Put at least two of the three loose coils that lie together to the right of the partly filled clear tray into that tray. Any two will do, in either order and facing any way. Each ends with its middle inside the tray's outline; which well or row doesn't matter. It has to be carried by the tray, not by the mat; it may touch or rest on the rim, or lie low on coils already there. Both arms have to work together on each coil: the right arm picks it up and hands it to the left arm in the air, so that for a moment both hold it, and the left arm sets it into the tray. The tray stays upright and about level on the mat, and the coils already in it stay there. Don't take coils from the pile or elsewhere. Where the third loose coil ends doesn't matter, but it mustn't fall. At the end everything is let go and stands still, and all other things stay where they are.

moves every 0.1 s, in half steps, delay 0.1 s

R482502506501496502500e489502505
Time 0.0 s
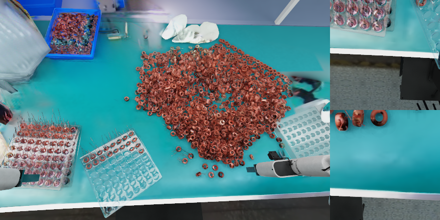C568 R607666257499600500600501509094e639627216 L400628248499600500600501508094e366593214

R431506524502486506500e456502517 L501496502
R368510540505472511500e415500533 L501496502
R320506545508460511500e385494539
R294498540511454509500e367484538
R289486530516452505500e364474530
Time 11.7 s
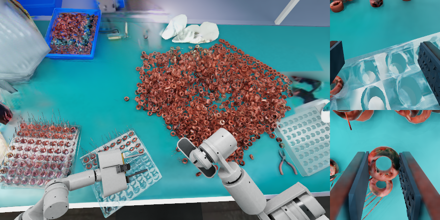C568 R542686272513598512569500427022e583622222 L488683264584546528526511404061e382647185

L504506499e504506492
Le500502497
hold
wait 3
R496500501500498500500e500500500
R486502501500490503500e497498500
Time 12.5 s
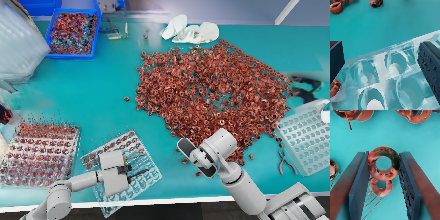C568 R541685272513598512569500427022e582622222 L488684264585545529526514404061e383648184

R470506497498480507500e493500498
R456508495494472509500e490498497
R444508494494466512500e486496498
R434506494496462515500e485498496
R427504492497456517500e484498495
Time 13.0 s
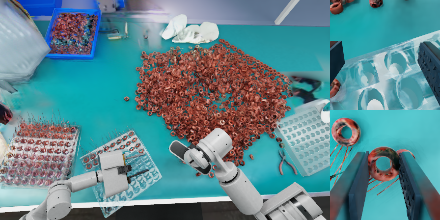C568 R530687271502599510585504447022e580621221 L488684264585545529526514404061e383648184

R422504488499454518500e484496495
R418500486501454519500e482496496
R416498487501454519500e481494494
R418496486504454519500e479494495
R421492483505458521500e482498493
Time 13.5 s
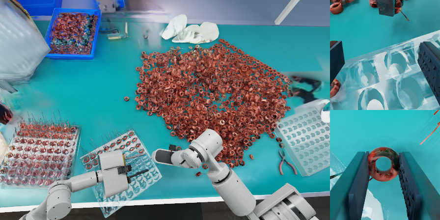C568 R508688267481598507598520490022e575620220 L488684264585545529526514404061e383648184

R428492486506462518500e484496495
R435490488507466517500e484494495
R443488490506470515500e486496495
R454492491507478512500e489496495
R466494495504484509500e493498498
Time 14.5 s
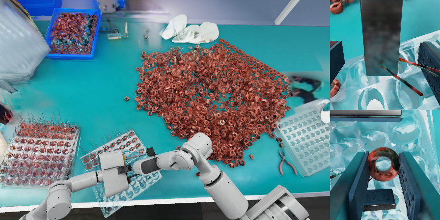C568 R487684263460592503588537530022e571619218 L488684264585545529526514404061e383648184

hold
L500500500500500500460
L500500500500500500460
L500500500500500500467
L500500500500500500480
L500500500500500500491
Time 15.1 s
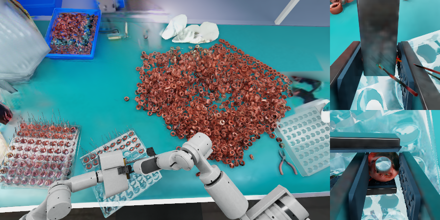C568 R487684264460592503588537530022e571619218 L489684264585545529526514404025e383648184

L500500500500500500491
L500500500500500500491
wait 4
R500500500500500500517
R500502500500500500517
R498500501500500500509
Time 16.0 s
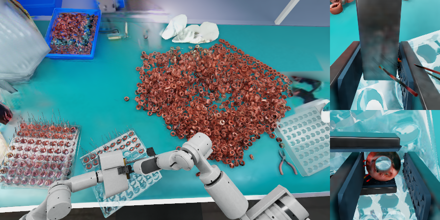C568 R487684264460592503588537530034e571619218 L489684264585544529526514404025e383648184

R500500500
hold
hold
R504490502
R508480501
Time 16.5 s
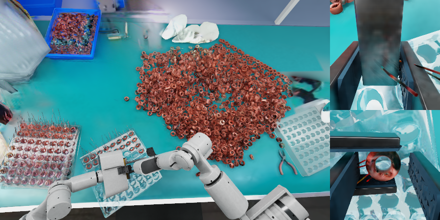C568 R487684263460592503588537530038e571619218 L489684264585544529526514404025e383648183

R512478499 L499504498
R512478499 L496508501
R513480501500498497500 L486508505496498495490
R516482501e515486517 L479506508494496492490
R516484501502496496500e517484517 L479508508493496490490
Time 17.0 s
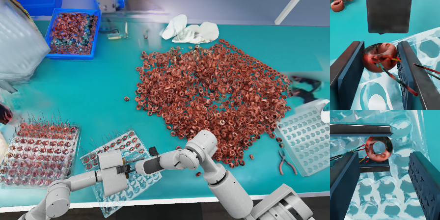C568 R490678263461592503588536531038e573618220 L487686265585543530527512404025e382648183

R517486503505494494500 L480508507493496490490
R517484503505496494500 L483506507493494490490
R517484503504496492500 L488508507493496490490
R517484503504496492500 L491508504492496489490
R517484503504496492500 L492506503492496489490
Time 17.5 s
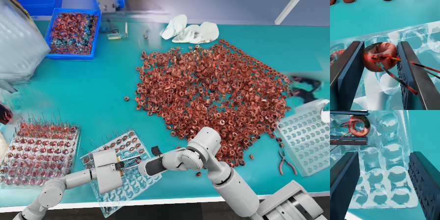C568 R494674264466594504588530536038e575614223 L482688267588537531532504405025e382649181

R516484501504494492500e508478514 L496508501496498495490
R516482501504494492500e511478515 L500506500
R517482503504494492500 L502504499500500500514
R517484503504494492500 L500500500500500500513
R516484501505494494500 L500500500500500500506
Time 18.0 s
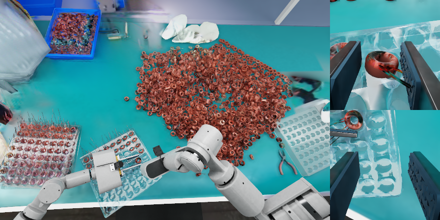C568 R499669264473596506588522541039e576610225 L481689267588535531533500406035e383650181

R516486501505494494500
R511492502502496496500
R510490500502496493500 L504492495504502505520
R516486501504496492500e503476510 L507486490508504511520
R511486502504496495500e507478510 L506490491507504510510
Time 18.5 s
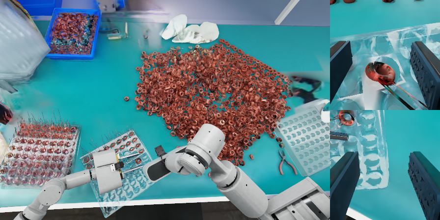C568 R502666264479597509587515546039e576607227 L482688266588536531532503405053e382649181

R508492501502496496500 L504494492505504506500
R506494501 L504494492504502505500
R506494501502498496500 L504496492502502503500
R506496501 L505496494502502503500
R503496500 L505496494502500503500
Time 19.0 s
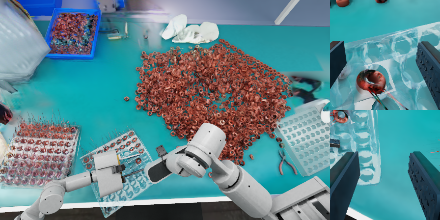C568 R504664265482598510587511549039e577604228 L483686264587540530529508405058e380648181

R503498500502498499500 L502496496
R503498500 L502498496502502503500
R504496499500498497500 L502498496
R504496499e504486505 L502498496
Re506488505 L503498498501500502500
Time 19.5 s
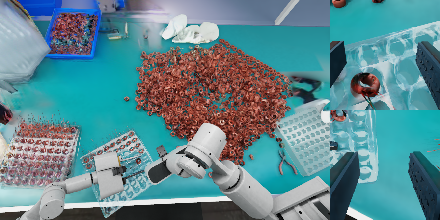C568 R505663265483598511586509550039e577603228 L484686263586541530528510405058e380648180

R503498500502498499500 L503498498
R503498500 L502498496502502503500
R503498500 L502498496
R503498500500500497500 L502498496
R503498500 L502498496501500502500
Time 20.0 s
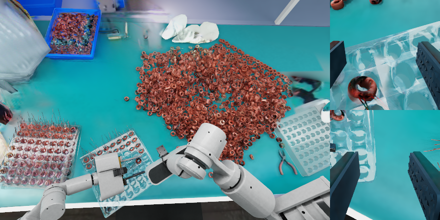C568 R506662265484598511586508551039e578601229 L485685262585542530527512405058e379648180

R503498500
R503498500502498499500 L503498498501502502500
R503498500 L503498498
R503498500 L502498496501500502500
Re504488505
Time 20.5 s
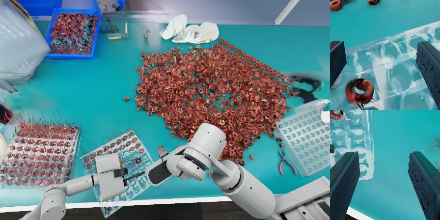C568 R506662265485598512585507551039e578601229 L485684262585543530527514405058e379648180

Re504488505
hold
hold
hold
hold
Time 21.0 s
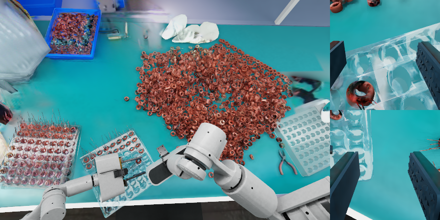C568 R506661265486598512585506552039e580601230 L485684261585543530527514405058e379648180

R515514504e510512500
R551554512500496497500e540554498
R593596516502496496500e573594488
R623618509502498493500e595614475
R622610500503498490500e588602465
R585574495502498493500e560566471
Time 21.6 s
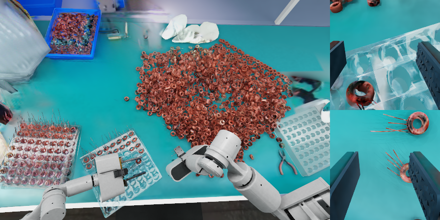C568 R527681268489598514584502555039e593617227 L485684261585543530527514405058e379648180

R534530495e528526487
R507506500
hold
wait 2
R499504498
R496506498
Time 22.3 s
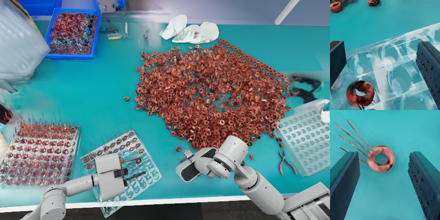C568 R535688267491598515583499555039e600625224 L485684261585543530527514405058e379648180

R496508498
R499508498
R500506500
R500506500
R500506500
